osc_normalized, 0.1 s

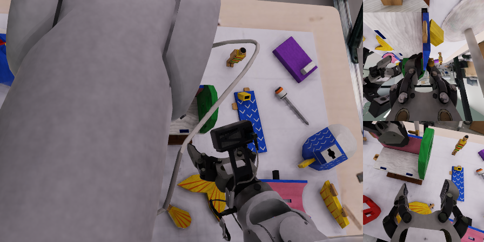R 322 -89 86, 81 21 -56, 27 -96 3, 89. L 418 -8 113, 3 -49 -87, 100 3 2, 8. Camera 147 199 852, 26 -28 -92, -8 -96 27

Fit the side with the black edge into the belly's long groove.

[0.000, 0.000, 0.000, 0.000, 0.000, 0.000, -0.48, -0.012, -0.008, 0.000, -0.002, 0.013, 0.000, 0.61]
